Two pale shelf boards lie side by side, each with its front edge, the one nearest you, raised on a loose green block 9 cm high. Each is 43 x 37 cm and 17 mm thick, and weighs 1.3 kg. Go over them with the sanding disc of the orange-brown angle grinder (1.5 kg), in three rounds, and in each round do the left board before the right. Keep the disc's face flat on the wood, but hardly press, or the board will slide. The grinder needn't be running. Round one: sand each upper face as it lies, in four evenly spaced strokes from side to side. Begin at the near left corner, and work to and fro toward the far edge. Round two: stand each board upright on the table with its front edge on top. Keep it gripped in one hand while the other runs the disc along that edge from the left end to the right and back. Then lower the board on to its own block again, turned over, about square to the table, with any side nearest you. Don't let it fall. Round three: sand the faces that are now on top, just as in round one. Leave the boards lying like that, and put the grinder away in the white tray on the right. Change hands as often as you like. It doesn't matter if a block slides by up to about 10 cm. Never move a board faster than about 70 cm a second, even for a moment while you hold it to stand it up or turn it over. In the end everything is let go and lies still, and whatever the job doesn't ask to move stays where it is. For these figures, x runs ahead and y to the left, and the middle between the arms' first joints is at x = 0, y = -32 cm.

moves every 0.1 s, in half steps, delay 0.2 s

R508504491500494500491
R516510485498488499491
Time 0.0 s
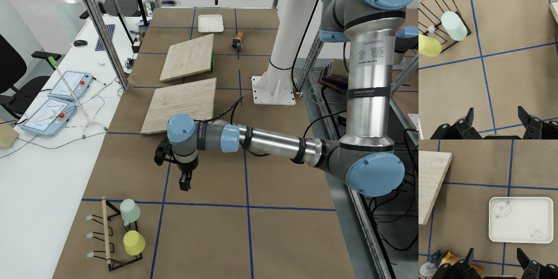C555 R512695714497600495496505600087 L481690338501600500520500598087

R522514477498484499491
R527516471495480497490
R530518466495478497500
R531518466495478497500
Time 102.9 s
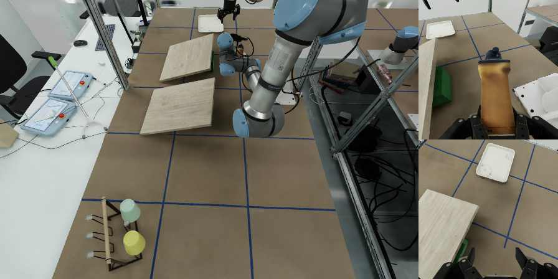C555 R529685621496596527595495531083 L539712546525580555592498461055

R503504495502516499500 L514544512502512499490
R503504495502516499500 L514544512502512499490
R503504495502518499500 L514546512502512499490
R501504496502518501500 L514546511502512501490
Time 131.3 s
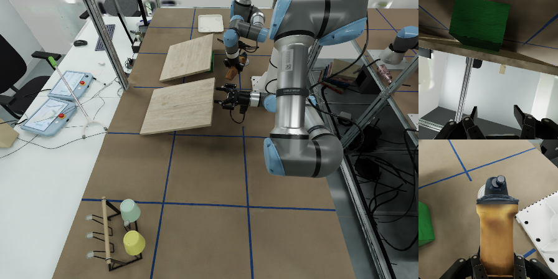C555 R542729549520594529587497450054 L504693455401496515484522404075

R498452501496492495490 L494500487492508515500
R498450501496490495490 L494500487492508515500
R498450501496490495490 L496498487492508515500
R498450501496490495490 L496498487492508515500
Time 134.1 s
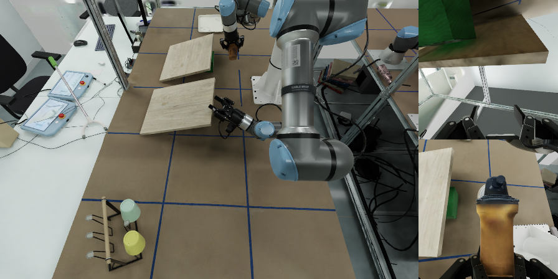C555 R536691549521595525598480493054 L500692444417463542461484409075

R480462502490470501490 L493500475480512525500
R480466502490472501490 L493500477482512522500
R473470502488466502490 L491500471477514528500
R470476503486458502490 L488502466472514533500
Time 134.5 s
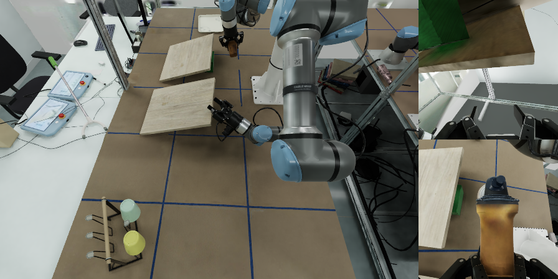C555 R534687549519595523598480504054 L499692442422459548459475412075

R471482502489464503490 L489502470475512528500
R467492502489458503490 L488502466472514531500
R466500504489456503490 L487502464469514534500
R470504505490462503490 L490502467471512529500
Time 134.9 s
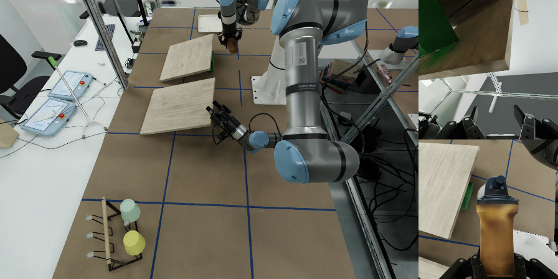C555 R531684549515597520596481520054 L498692439431455556458461418075

R466508504489458503490 L488502466467514531500
R464510505489456503490 L487504462466514531500
R468508503490460503490 L488504468469512528500
R466510504490458503490 L487504464467512529500
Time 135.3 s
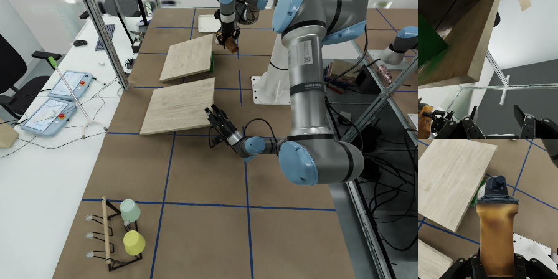C555 R527685549510598518591484538054 L497692435440455566460446426075

R464510505488454502490 L487504462463512530500
R468508503490460501490 L490504466468510524500
R466508504490458501490 L487504462464510525500
R466510504489456499490 L486506460461510524500
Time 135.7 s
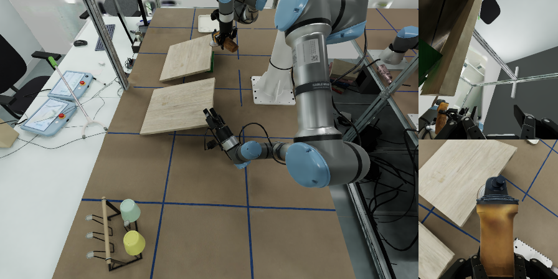C555 R523686550506599515583487554054 L495692431449458575464432437075

R470508503491460498490 L487506464463510522500
R468510503491458497490 L487510462461510522500
R468510503491456497490 L486512460458510521500
R470510505493460496490 L487512462461508518500
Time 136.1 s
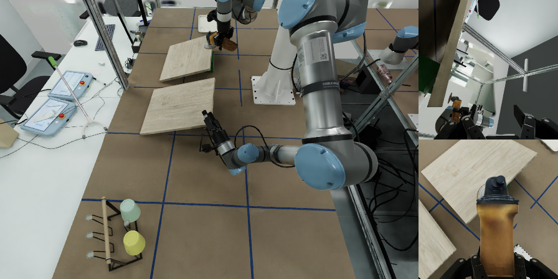C555 R519686550505599511571489570054 L493693427457466584469418451075

R468510503490458495490 L485516463459510516500
R466510504490456495490 L485520463457510515500
R468510503492460494490 L485520465460510514500
R468512503492458494490 L486526467457510511500
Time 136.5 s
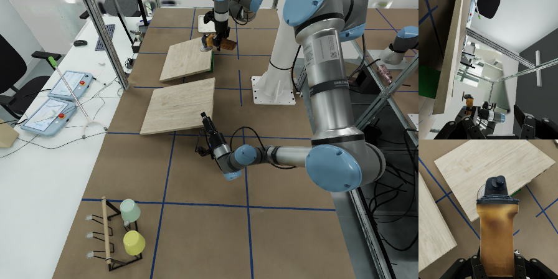C555 R516687550505600508559491580054 L492694423462476590473410465075

R468512503490456495490 L486532467457510509500
R468510503490458495490 L487532470458510506500
R472510504493462496490 L487538477464508505500
R474508504493468496490 L487540485471508502500
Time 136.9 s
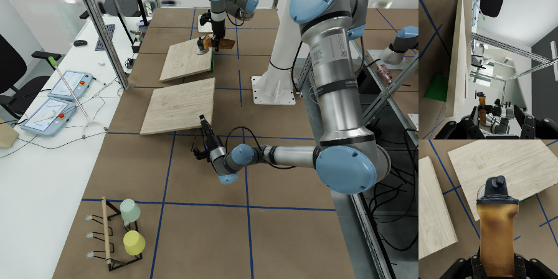C555 R512688550506600505543493590054 L491698419467491594477404483075

R478508504495472497490 L488544489477506501500
R480508504495474497490 L489546491482506497500
R480508504495476497490 L491550490484506496500
R482506503495480497490 L491542492487506498500
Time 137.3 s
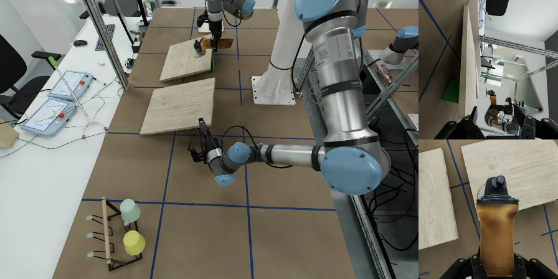C555 R509689550507600503531495595054 L489702417470502595477403495075

R484506503495482497490 L493542498491504497500
R486506502497484497490 L494540502495504497500
R489506503498486499490 L495540504
R489506503498488499490 L495540506499504498500
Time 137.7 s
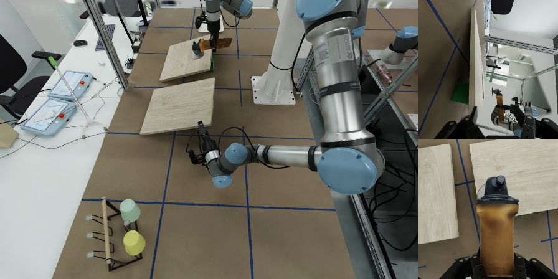C555 R507689550508600501522497597054 L489708416472507596476403501075

R490504503498488499490 L498538507
R490504503498490499490 L498534507499504498500
R490504503498490499490 L498532507
R492504502499492498490 L498528507
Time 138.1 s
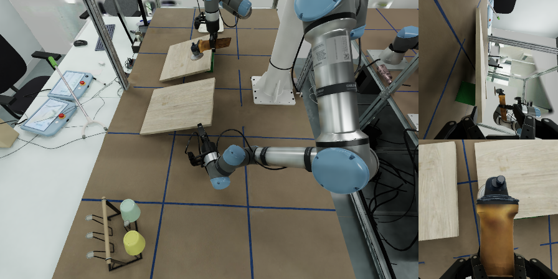C555 R506690550508600501517498599054 L488713417474508596475403501075

R492504502499492498490 L499526504499502498500
R492504502499492498490 L499524504
R494504502499494498490 L499520504
R494502500498494501490 L499518504
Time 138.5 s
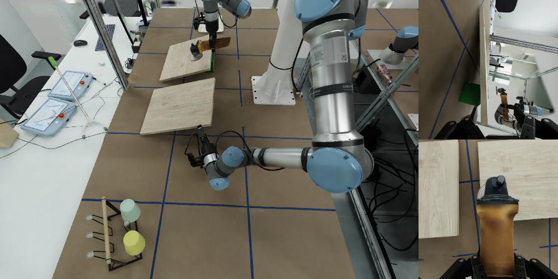C555 R506690551509600501514498599054 L488715417474509596474403502075

R494502500 L497516505499502498500
R494502500498496501490 L497516505
R494502502 L497514505
R497502503500496500490 L499514504
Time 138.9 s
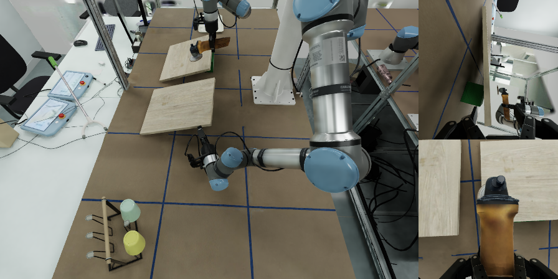C555 R505690550509600500511499599054 L488717417475509596474403502075

R497502503 L499512504
R496502501 L499510504
R496502501499498498490 L499510504
L499510502
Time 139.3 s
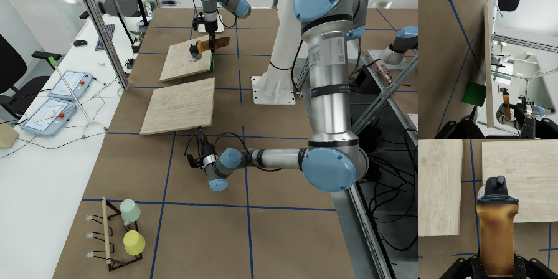C555 R505690551509600500510499600054 L488719418475509597473404502075

R498502501499498498490 L499508502501500498500
L499508502
R498500501500496500490 L499508502
L499508502
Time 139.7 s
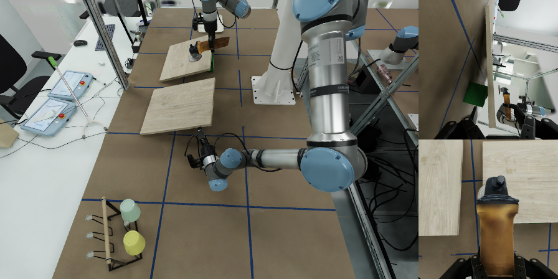C555 R504690551510600500509499600054 L488720418476509597473404502075

L499508502
R498500499 L499510504
L499508504
L499506502
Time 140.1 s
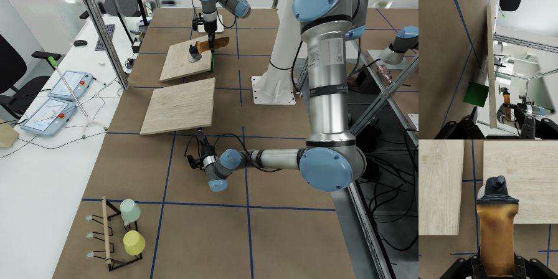C555 R504691551510600500507499600054 L488721418476509597472404502075

L499504502
hold
hold
hold
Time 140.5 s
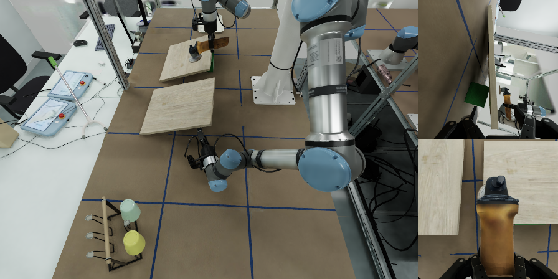C555 R504691551510600500507499600054 L488722418476509597472404502075

R510508499498498492490
R518518499498498486490
R522522498497498484490
R527528500498498480490
R532532501498498478490
R534534500499500475490
R534536500499500477490
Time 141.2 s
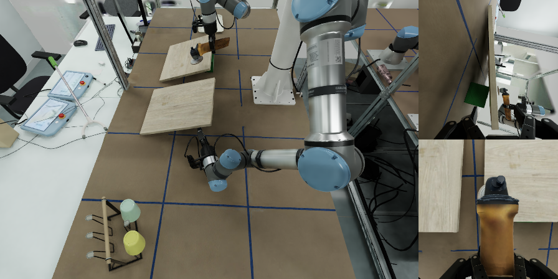C555 R507693550518598499506500600054 L488722418476509597472404502075

R534536500500500479490
R532536501500500485490
R530534502499500490490
R529534500
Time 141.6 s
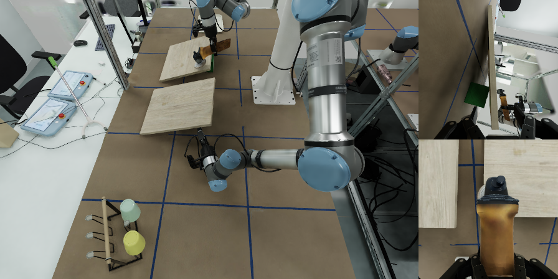C555 R510697550525597499506500600054 L488722418476509597472404502075

R527530500
R525528499
R523526499
R523524499
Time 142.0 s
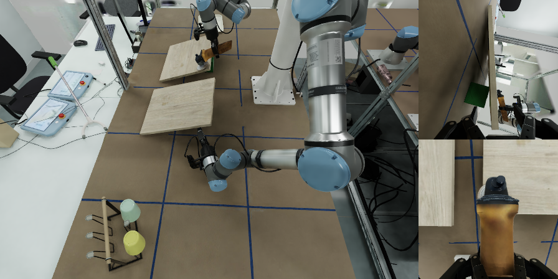C555 R513700550527596498506500600054 L488722418476509597472404502075

R521522502
R519516513
R516512526
R513508538
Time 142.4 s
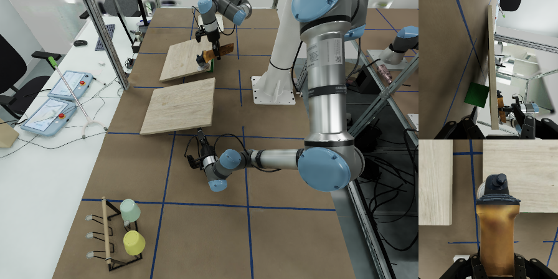C555 R515703550527596498506500600054 L488722418476509597472404502075

R511506545
R509504550
R507502552
R507502552
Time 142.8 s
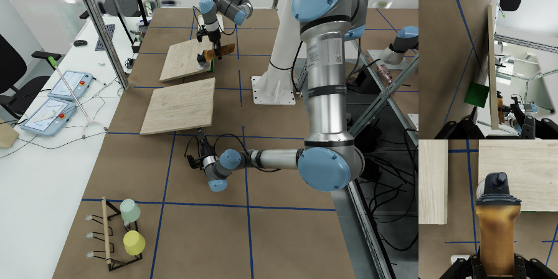C555 R516704554527596498506500600054 L488722418476509597472404502075

R506502546
R506500546
R506500548
R507500550
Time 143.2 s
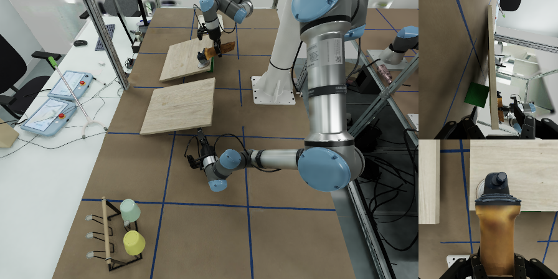C555 R516704559527596498506500600054 L488722418476509597472404502075

R507500552
R507502552
R507502552
R507502552
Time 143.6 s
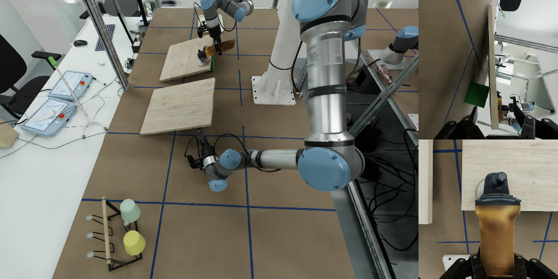C555 R517704565527596498506500600054 L488722418476509597472404502075

R506500546
R506500548
R506500548
R507500550
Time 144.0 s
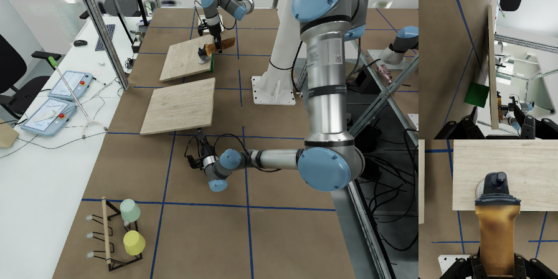C555 R517704570527596498506500600054 L488722418476509597472404502075

R507500550
R507500552
R507500552
R507500552
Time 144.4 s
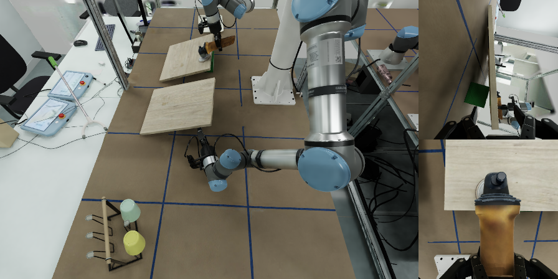C555 R518704576527596498506500600054 L488722418476509597472404502075

R506502546
R506502546
R506502546
R507502550
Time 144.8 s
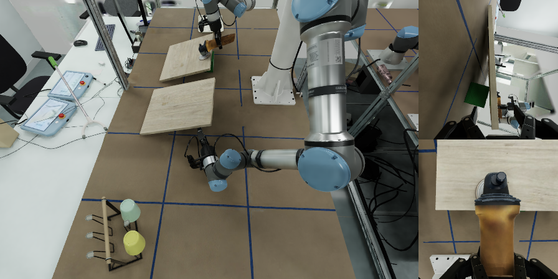C555 R518704582527596498506500600054 L488722418476509597472404502075

R507500550
R507500552
R507500552
R507500552
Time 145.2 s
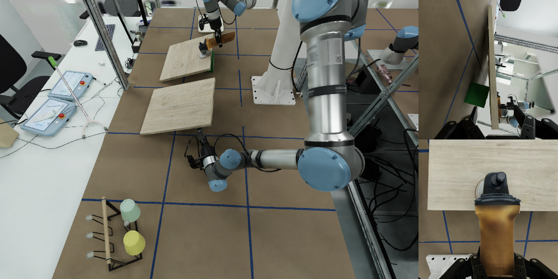C555 R518704587527596498506500600054 L488722418476509597472404502075

R506500546
R506500546
R506500548
R507500550
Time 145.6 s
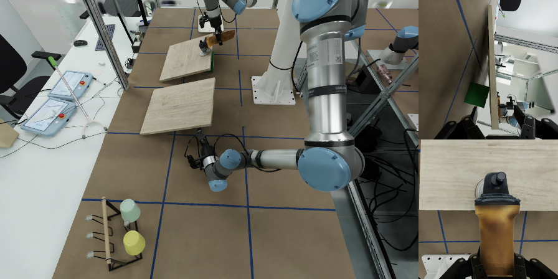C555 R519704593527596498506500600054 L488722418476509597472404502075

R507500552
R507500552
R507500552
R507500552
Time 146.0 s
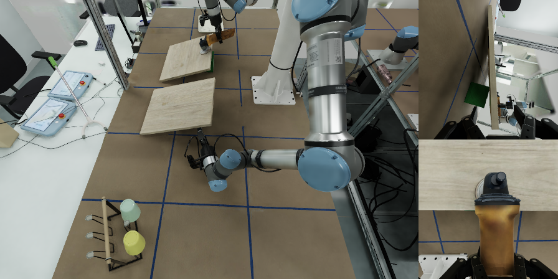C555 R519704599527596498506500600054 L488722418476509597472404502075

R507500546
R507500546
R507500546
R506502548
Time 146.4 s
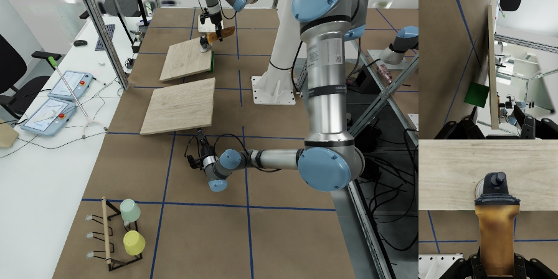C555 R519704604527596498506500600054 L488722418476509597472404502075

R507502550
R507502552501500498490
R507500552
R507500552
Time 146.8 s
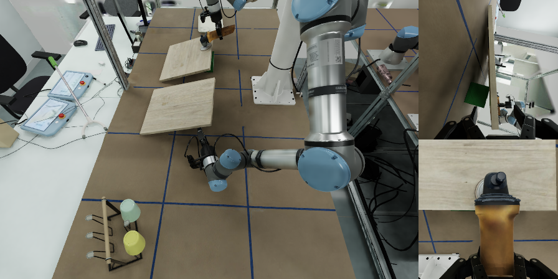C555 R520704610527596498506500600054 L488722418476509597472404502075

R508500548
R508500548
R508500548
R508500548
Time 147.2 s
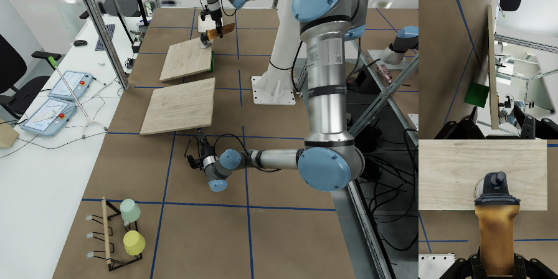C555 R520704615528596499506500600054 L488722418476509597472404502075

R507500550
R507500550
R507500552
R507500552
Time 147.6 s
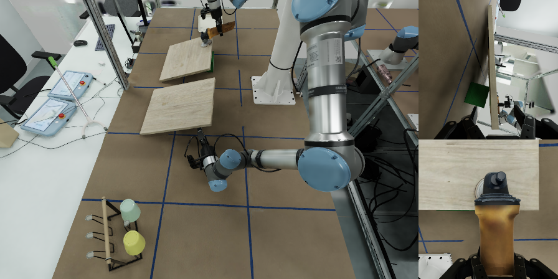C555 R521704621528596499506500600054 L488722418476509597472404502075

R507500546
R507500546
R507500546
R508500548
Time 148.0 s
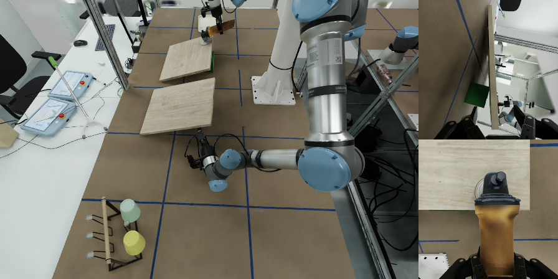C555 R521704627528596499506500600054 L488722418476509597472404502075

R507500550
R507500552
R507500552
R507500552
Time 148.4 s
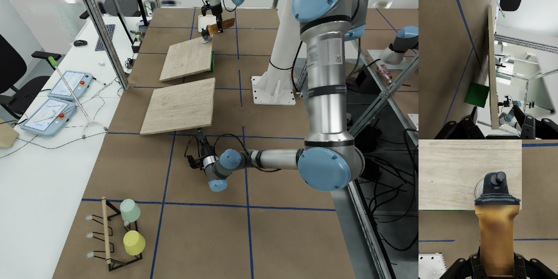C555 R521704632528596499506500600054 L488722418476509597472404502075

R507500546
R496504535
R482508524
R471510515
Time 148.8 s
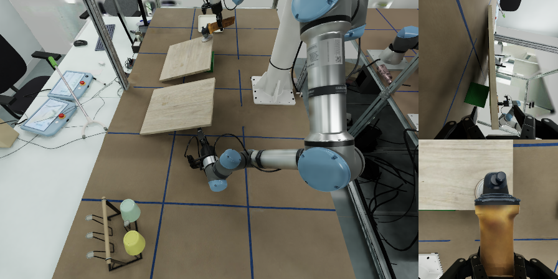C555 R522704638528596499506500600054 L488722418476509597472404502075

R464514511
R459514508
R458516506
R456516507
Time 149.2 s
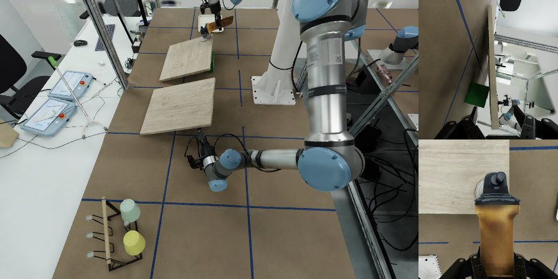C555 R518705639528596499506500600054 L488722418476509597472404502075

R457516504
R456516505
R456516505
R456516505
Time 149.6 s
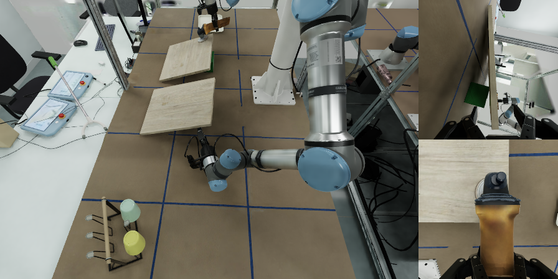C555 R512707640528596499506500600054 L488722418476509597472404502075

R456516505
R456516505
R456516505
R456516505
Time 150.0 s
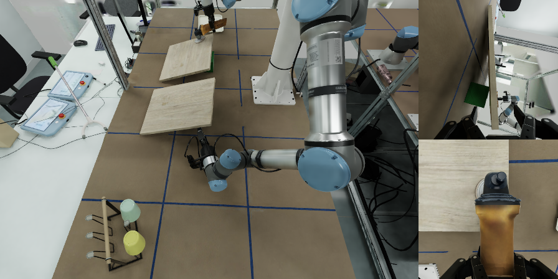C555 R507708640528596499506500600054 L488722418476509597472404502075

R456516505
R466512491
R477508478
R486504467
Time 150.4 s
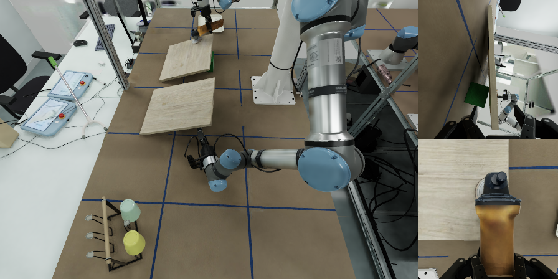C555 R501710641528596499506499600054 L488722418476509597472404502075

R494502458
R498502452
R500502452
R500502452
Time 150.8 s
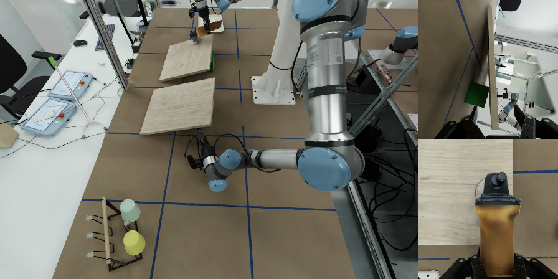C555 R499710637528596499506500600054 L488722418476509597472404502075

R502502458
R501502456
R501502456
R501502454
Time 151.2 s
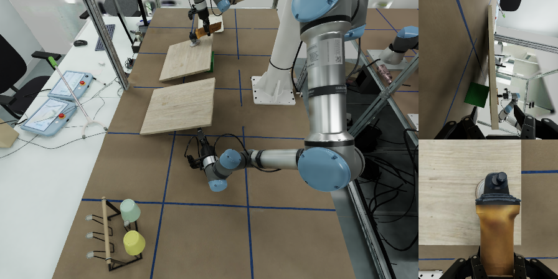C555 R499710631528596499506500600054 L488722418476509597472404502075

R500502452499500496490
R500504452
R500504452
R502502449
